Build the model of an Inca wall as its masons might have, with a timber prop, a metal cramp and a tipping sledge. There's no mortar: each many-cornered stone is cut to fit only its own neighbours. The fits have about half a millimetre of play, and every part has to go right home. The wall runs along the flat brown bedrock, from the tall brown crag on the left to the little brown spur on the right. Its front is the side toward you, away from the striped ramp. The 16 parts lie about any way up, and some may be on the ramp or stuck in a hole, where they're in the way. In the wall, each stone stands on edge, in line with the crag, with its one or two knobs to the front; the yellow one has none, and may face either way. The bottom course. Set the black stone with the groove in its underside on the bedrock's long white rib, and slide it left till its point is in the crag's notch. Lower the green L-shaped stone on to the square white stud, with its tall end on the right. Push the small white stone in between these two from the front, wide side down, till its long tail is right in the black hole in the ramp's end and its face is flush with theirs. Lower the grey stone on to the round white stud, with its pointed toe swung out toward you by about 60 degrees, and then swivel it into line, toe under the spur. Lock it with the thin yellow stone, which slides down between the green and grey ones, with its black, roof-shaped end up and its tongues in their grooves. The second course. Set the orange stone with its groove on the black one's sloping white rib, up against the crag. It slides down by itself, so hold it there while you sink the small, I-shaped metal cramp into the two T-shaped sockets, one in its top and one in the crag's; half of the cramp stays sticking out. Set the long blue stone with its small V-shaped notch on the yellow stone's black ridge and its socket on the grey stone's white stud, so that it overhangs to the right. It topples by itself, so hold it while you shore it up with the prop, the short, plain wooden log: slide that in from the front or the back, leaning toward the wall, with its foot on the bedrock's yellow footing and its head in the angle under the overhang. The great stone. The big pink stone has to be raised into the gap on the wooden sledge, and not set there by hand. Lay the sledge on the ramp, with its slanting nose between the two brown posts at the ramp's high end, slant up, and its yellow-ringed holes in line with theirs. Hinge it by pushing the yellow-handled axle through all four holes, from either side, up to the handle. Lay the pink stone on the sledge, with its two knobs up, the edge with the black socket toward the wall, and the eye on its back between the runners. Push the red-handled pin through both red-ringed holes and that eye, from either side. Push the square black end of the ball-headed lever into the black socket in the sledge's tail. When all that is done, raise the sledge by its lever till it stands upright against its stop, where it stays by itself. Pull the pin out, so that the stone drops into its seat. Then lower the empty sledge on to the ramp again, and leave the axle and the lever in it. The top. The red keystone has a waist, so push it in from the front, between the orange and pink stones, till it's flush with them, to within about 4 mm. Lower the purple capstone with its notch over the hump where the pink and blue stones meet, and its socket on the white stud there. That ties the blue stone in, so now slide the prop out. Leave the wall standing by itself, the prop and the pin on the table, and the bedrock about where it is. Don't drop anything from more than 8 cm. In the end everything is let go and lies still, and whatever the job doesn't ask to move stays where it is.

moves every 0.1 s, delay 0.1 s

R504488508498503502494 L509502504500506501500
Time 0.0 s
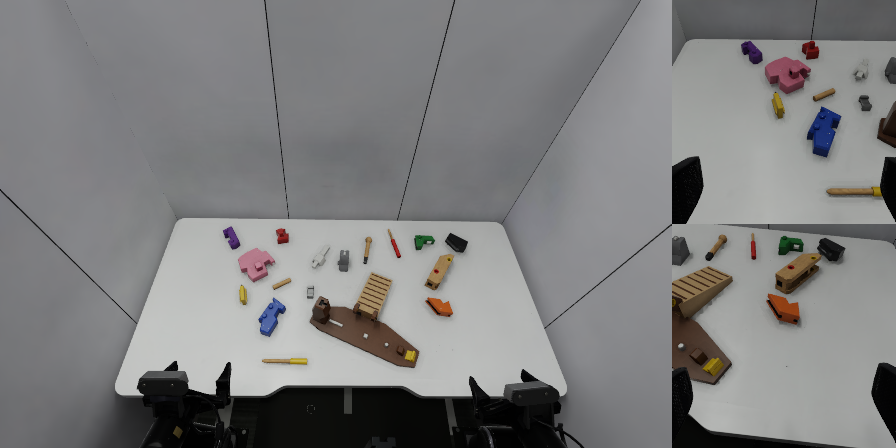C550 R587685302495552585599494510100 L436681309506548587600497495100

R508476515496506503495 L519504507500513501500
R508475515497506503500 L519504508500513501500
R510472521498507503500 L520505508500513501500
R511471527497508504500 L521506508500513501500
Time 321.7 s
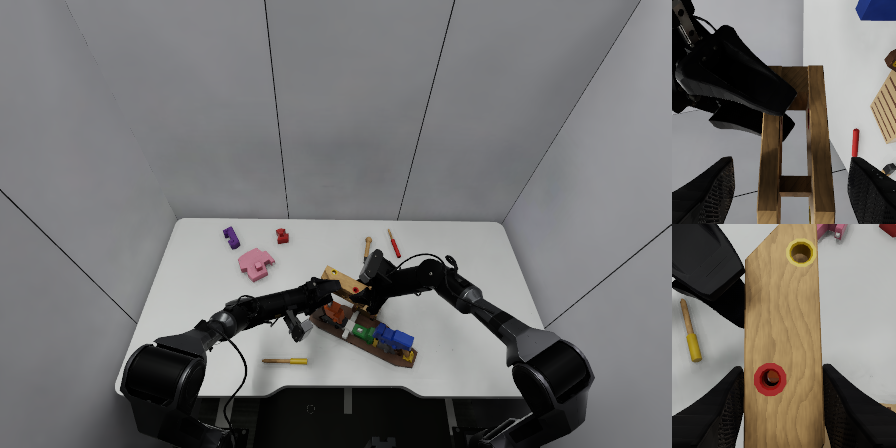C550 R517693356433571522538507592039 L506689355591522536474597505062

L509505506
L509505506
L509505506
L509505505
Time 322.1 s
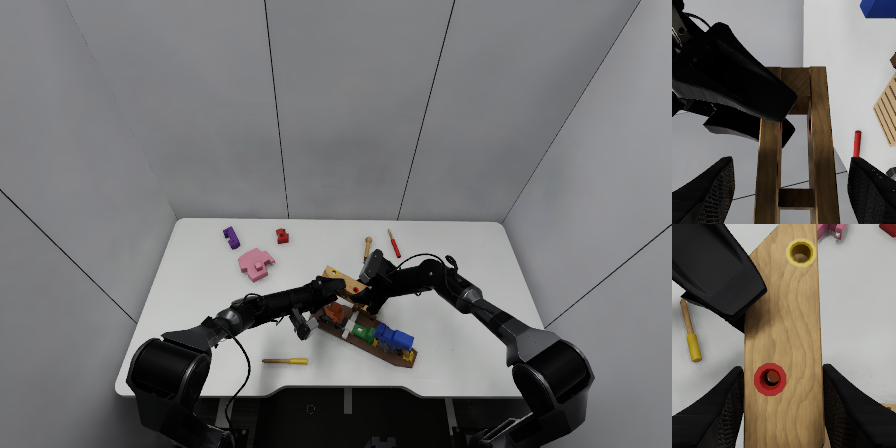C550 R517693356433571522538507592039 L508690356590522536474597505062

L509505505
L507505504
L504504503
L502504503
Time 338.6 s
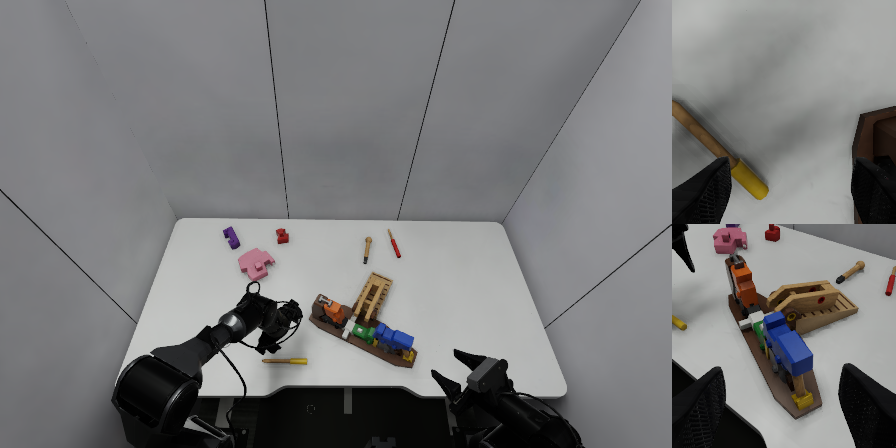C550 R562689311446545571580500560062 L473724340517597516557477579066

L489510481487478494500
L490509481487479494500
L494505485491485496500
L495504486491486496500
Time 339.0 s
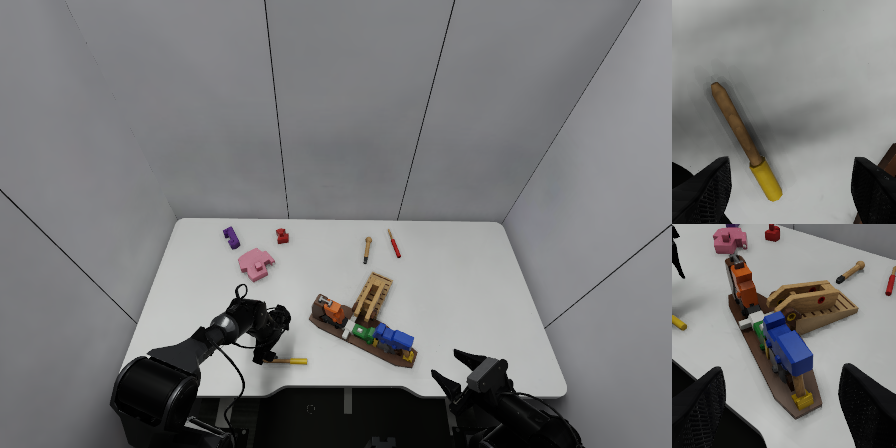C550 R562689311446545571580500560062 L468727335520598509535485592066

L495504487492487496500
L495504487492487496500
L497503489493490497500
L498502490494490497500
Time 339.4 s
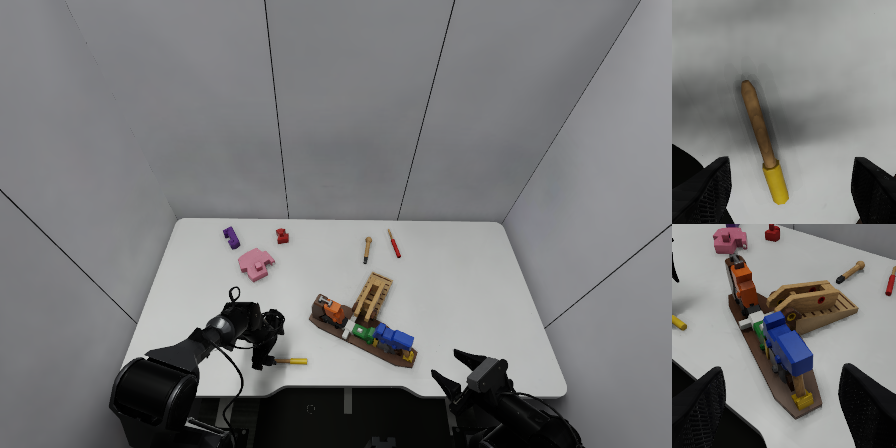C550 R562689311446545571580500560062 L466729332522597504520491598066

L498502489493490497500
L498502488492489496500
L498502488492488496500
L499501490494492497500
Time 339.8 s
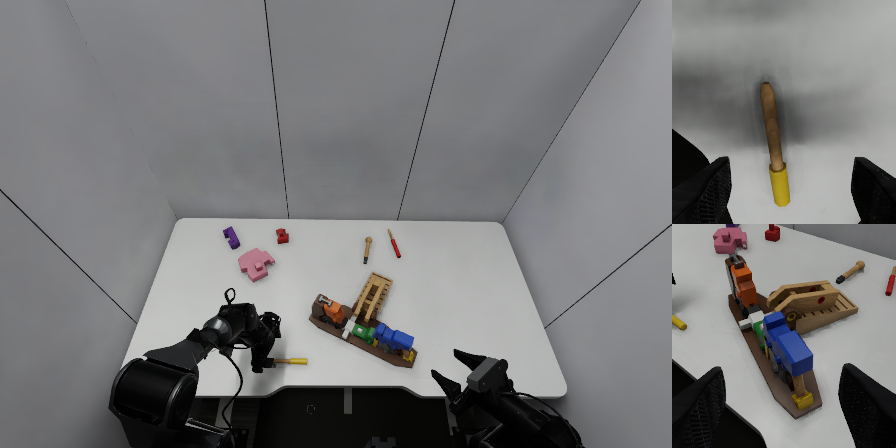C550 R562689311446545571580500560062 L465730330524597502510496599066

L500500492496495498500
L501499494497498499500
L501499495497498499500
L501499495
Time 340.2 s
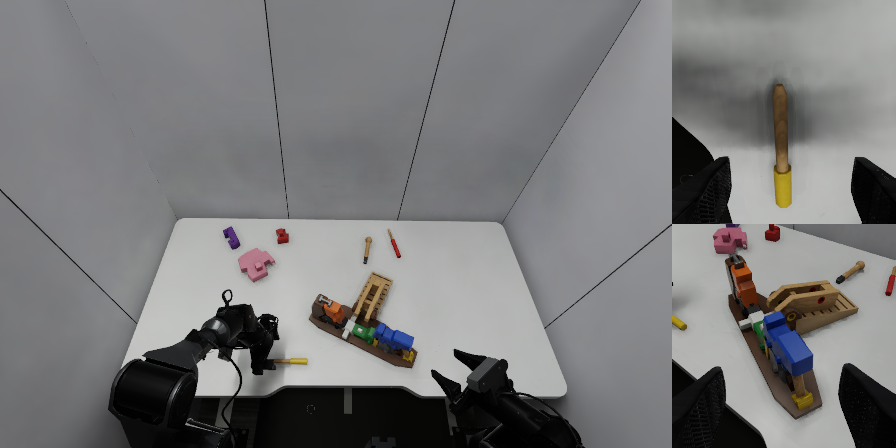C550 R562689311446545571580500560062 L465731329525597501505498600066

L501499495
L501499496
L500499498
hold
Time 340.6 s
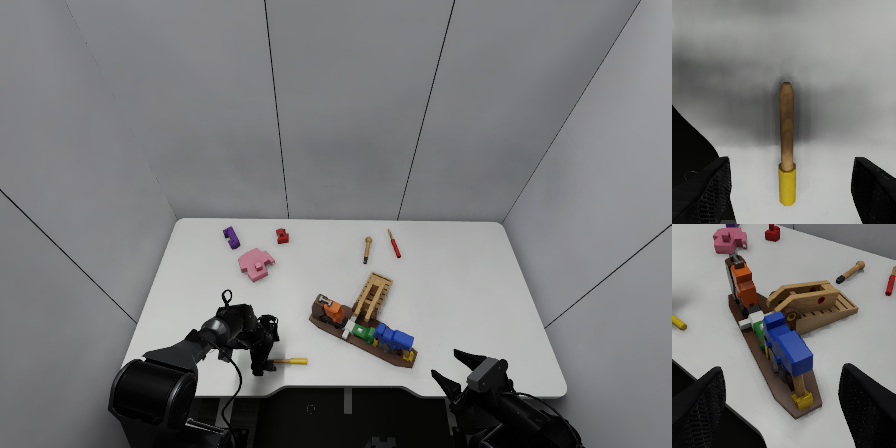C550 R562689311446545571580500560062 L465730328525597499504500600066

hold
hold
hold
L503508500501501500468
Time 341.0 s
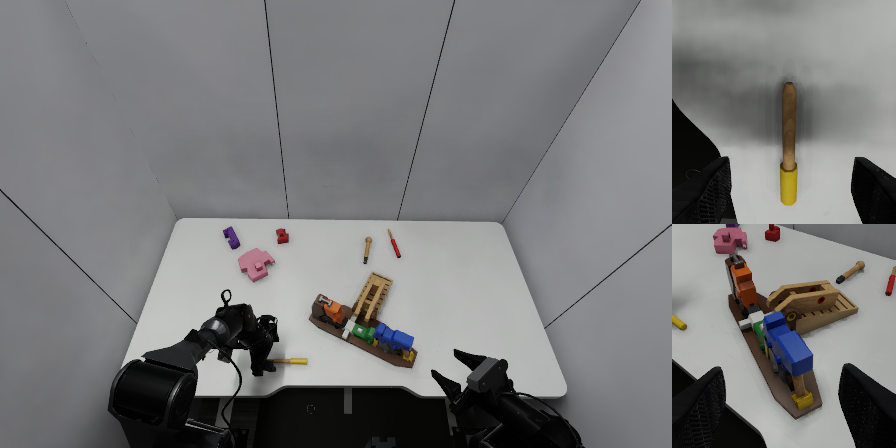C550 R562689311446545571580500560062 L465730328526597499503501600066

L505515499501501499468
L504515500501501500482
L504516502
L504516502
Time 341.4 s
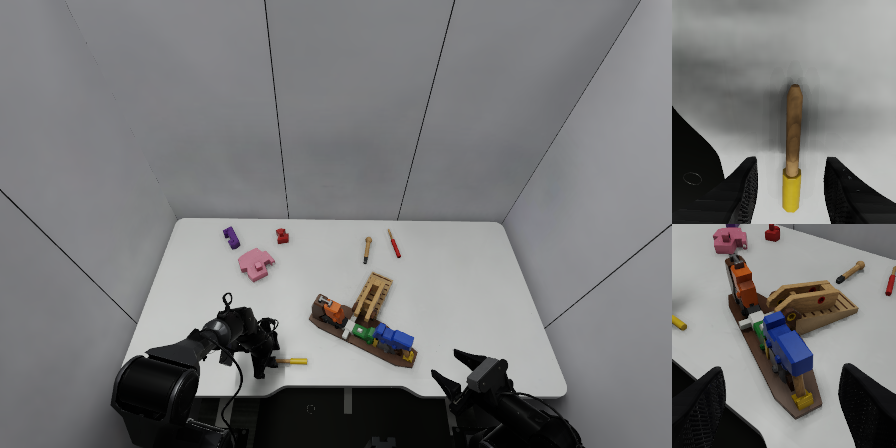C550 R562689311446545571580500560062 L466733327527596499502501600035

L504516501
L503512501
L503511501
L503511501
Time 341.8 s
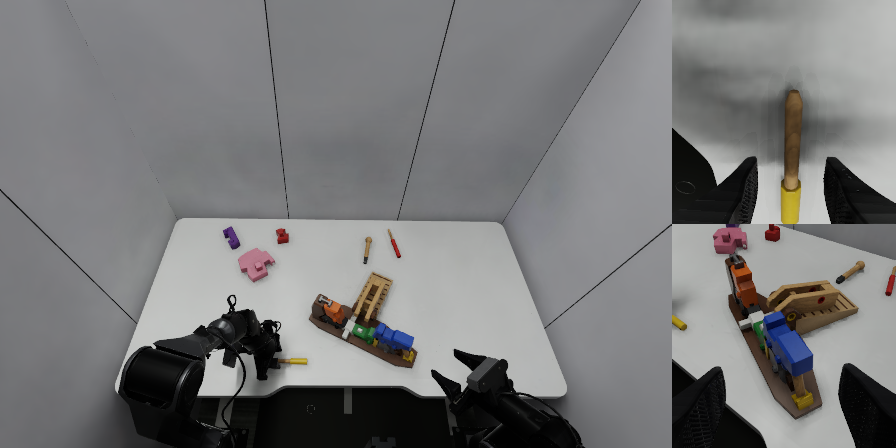C550 R562689311446545571580500560062 L467737327526596499502501600035

L503512500
L502513500
L502512500
L502509500
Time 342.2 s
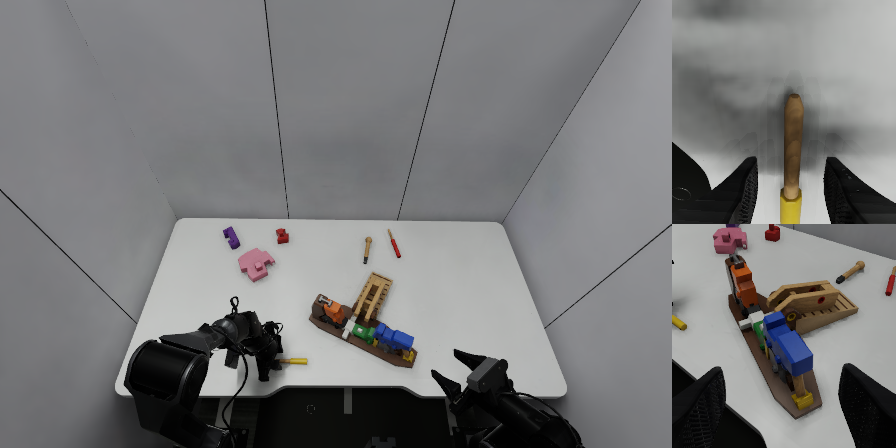C550 R562689311446545571580500560062 L468739327526596499502501600035

L501506500
L500505500
L500504500
L500504500
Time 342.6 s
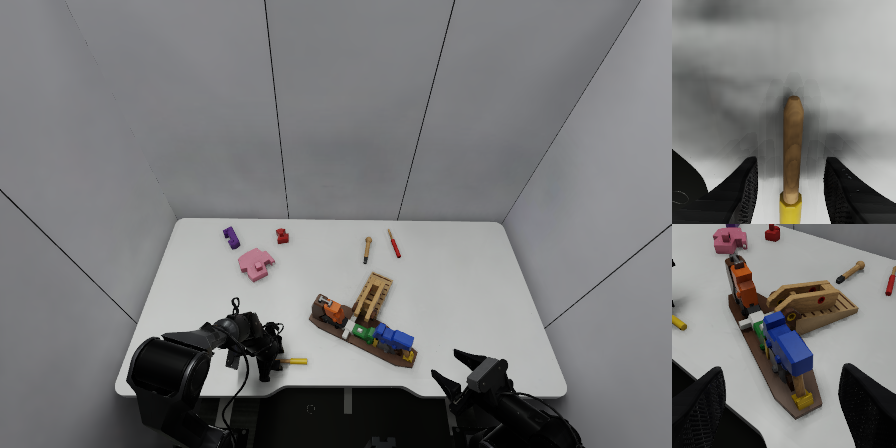C550 R562689311446545571580500560062 L468740328527596499502500600035

L500504500
L500503500
L500502500
hold
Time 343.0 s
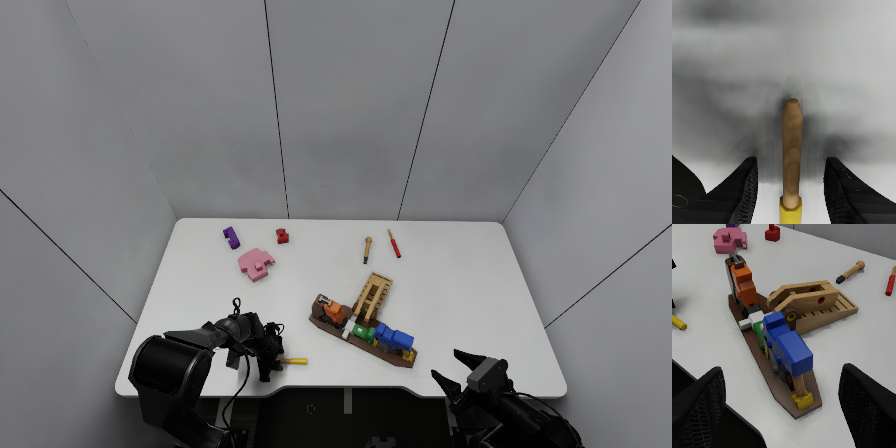C550 R562689311446545571580500560062 L468741328526597499503500600035

hold
hold
hold
L500500500500500500466
L500500500500500500466
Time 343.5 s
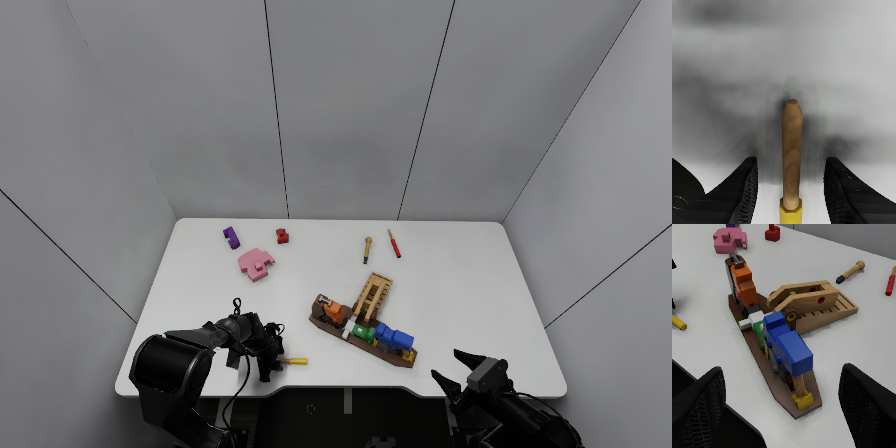C550 R562689311446545571580500560062 L468741328526597499503500600027

L500500500500500500482
L500500500500500500492
L500500500500500500492
L500500500500500500492
L500494500
L500488500
L500482501
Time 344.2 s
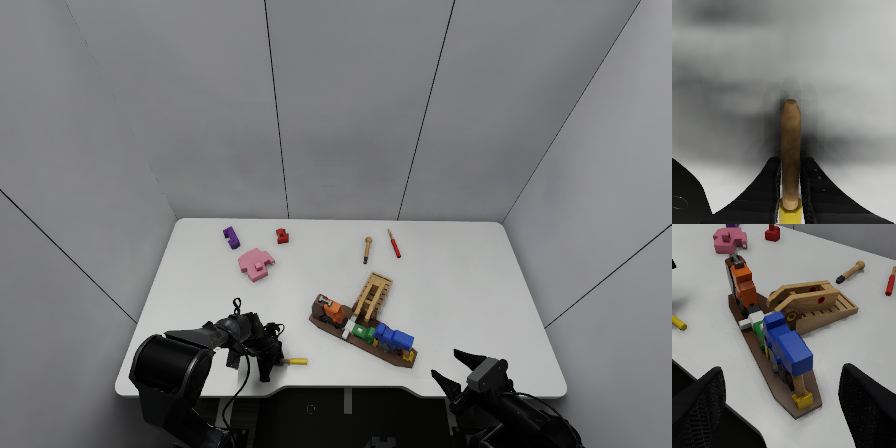C550 R562689311446545571580500560062 L468741327526597499503500600009

L501478501
L502482503
L501488503
L501492504
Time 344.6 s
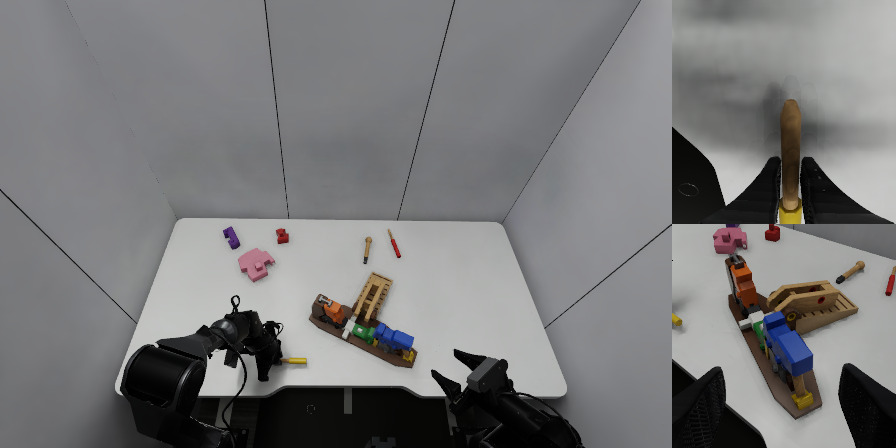C550 R562689311446545571580500560062 L468737327525597498504501600009

L501493504
L501493504
L501493504
L501495504
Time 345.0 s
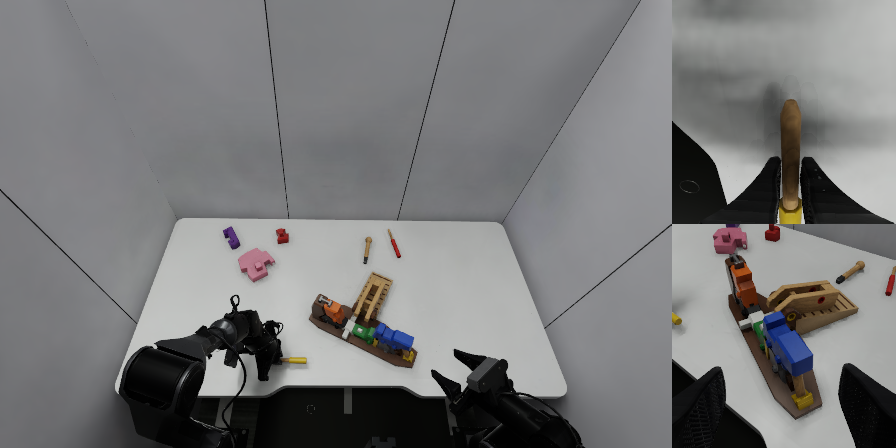C550 R562689311446545571580500560062 L468736327526597498504501600009

L501497502
hold
hold
hold
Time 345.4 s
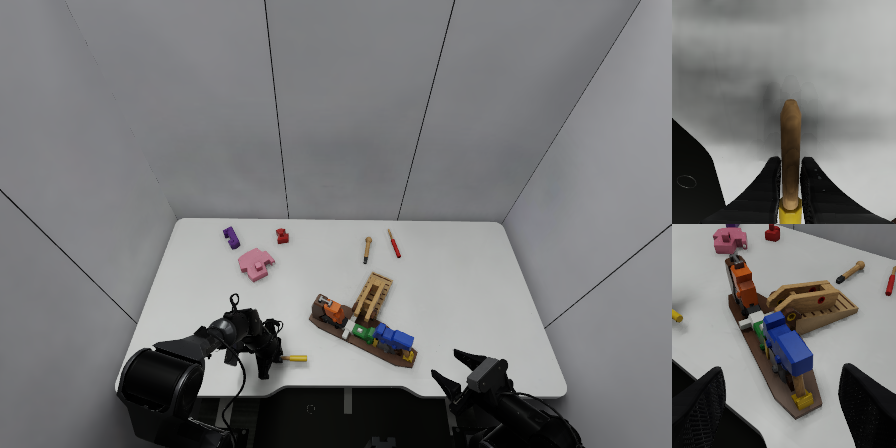C550 R562689311446545571580500560062 L468735328526597499503500600009

hold
R490498504496495497471 L507493512505503499492
R479495508493490495471 L513485523509507499492
R479493509494490495485 L513485523509507500492
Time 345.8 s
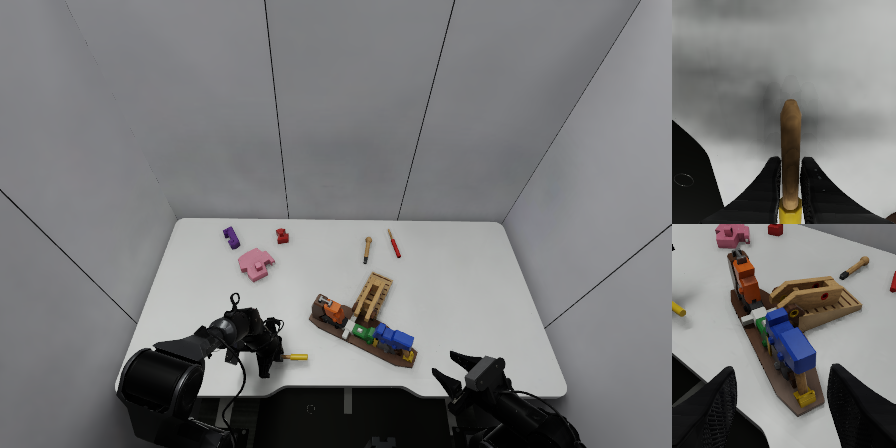C550 R561690311446549568578501562042 L469734330527596501505498600009

R479490513495490497500 L515483524510508500492
R477490516495490499500 L518481524510508500492
R474490518494488499500 L521477527511509500492
R473492520494488501500 L523475527512510500492
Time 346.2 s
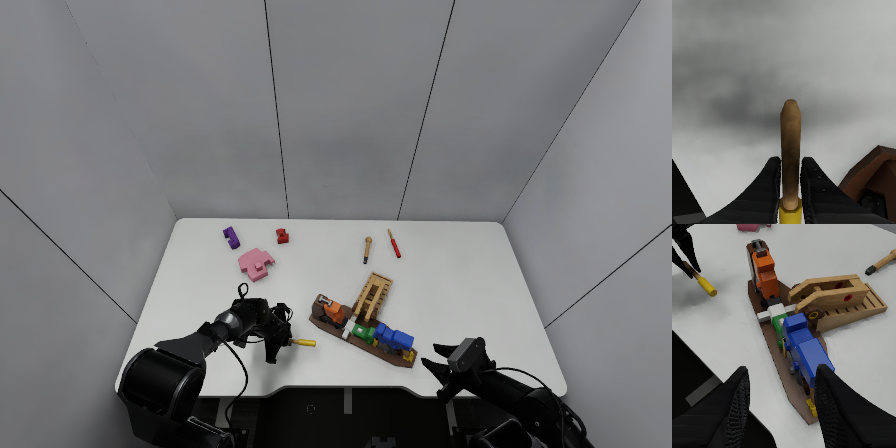C550 R555688315443556560573501568034 L474729337527596509513487598009

R474494524495489501500 L524475525512510500492
R474495526495489502500 L525475524512510500492
R482495518497492502500 L517483516508507500492
R483497521498494503500 L518483514508507500492
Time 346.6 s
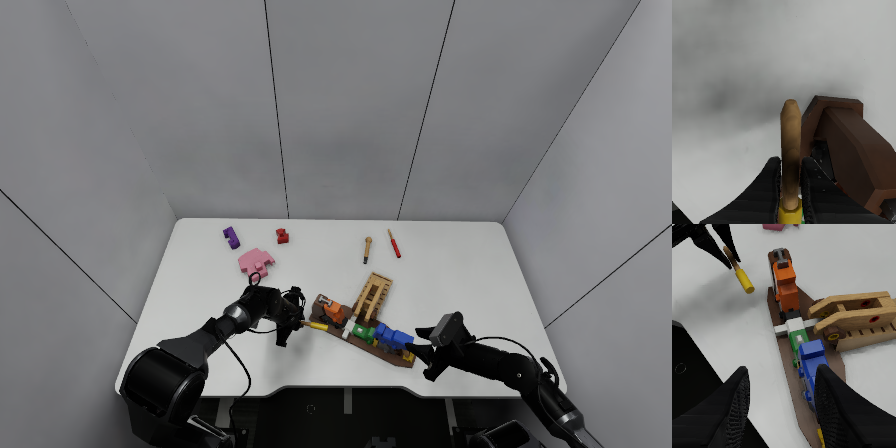C550 R546687324436560548563506577034 L483719347530593520524472593009

R482499527498494503500 L522481514509508500492
R480500534498493504500 L527476517511509500492
R486498525499495504500 L519484513508507500492
R488499524499496504500 L521484511508507501492
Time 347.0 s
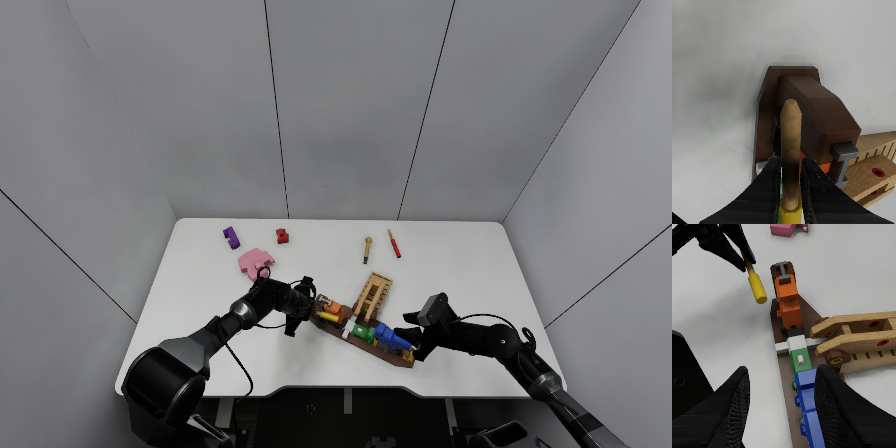C550 R541688333432560542558510580034 L490711351533591527532462587009

R488501527500496505500 L525483510508508501492
R486503533500496505500 L531478512510510501492
R490501523500497504500 L522486509507507501492
R494497511500498503500 L524487506507508501492
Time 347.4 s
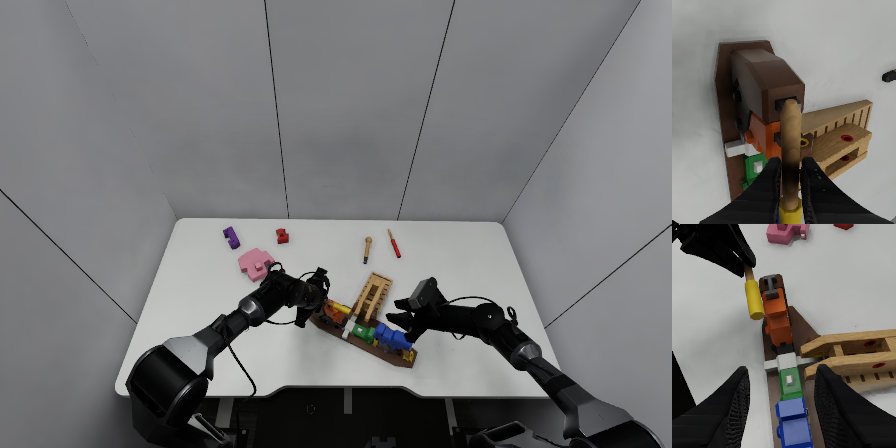C550 R537691343429558539556513582034 L498704355536587533540454579009

R496495503500498503500 L528487504508509502492
R497495501 L531485504509510502492
R497495500 L525488504507508501492
R497495500 L522492502506507501492
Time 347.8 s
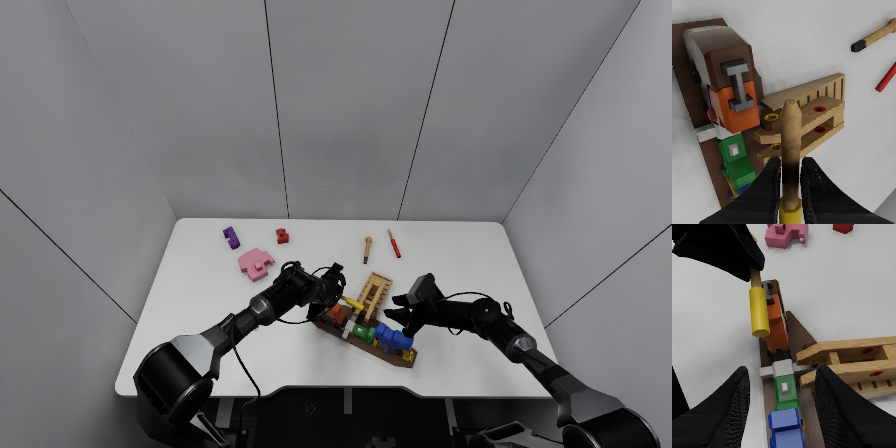C550 R537691344428558539555513582034 L507698356539584537548447570009

R498496500 L520495500505506502492
R499498500 L518497499504505502492
L516498500503504501492
L513499500503504501492
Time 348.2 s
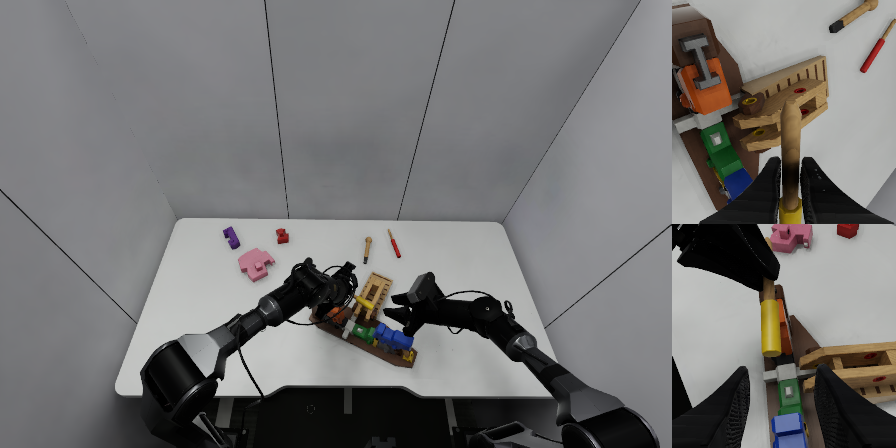C550 R536690344427557538554514583034 L513695355540583540552444564009

L511500500502504501492
L511500501502503501492
L511500501502503501492
L511500501502503501492
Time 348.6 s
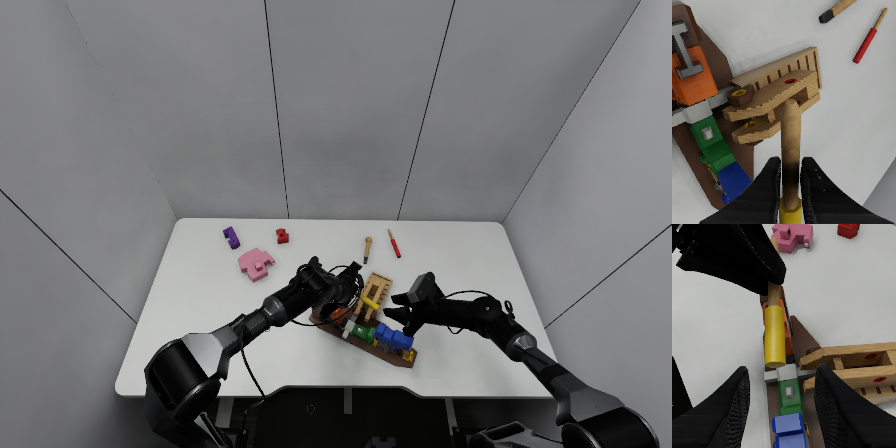C550 R536690344427556538554514583034 L516693355541582540555442561009

L509501501502503501492
L506502501
L504503501
L503504501
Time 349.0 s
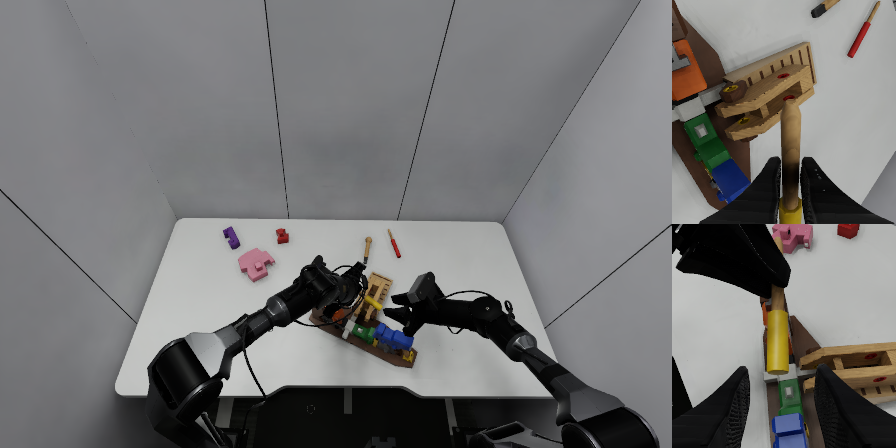C550 R536690344427556538554514583034 L518693355542581541556442559009

L503504501
L503504501
L502503501
L502501501
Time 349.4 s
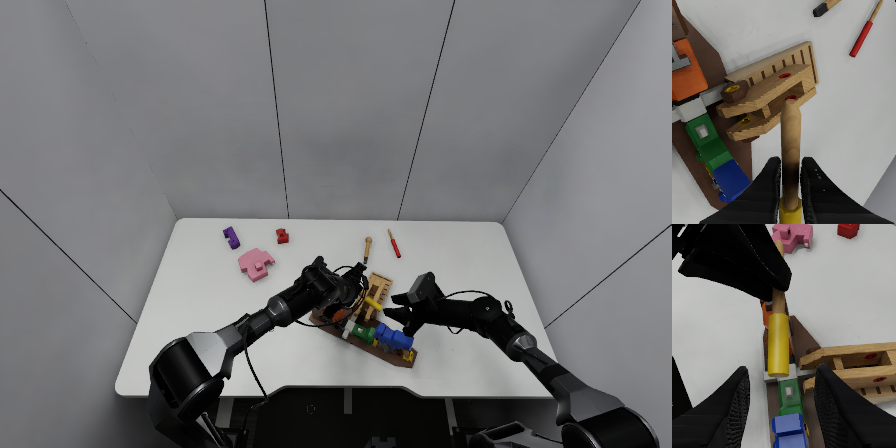C550 R536690344427556538554514583034 L518693355541582540557442559009

L502500501
L502499501
L501499501
hold
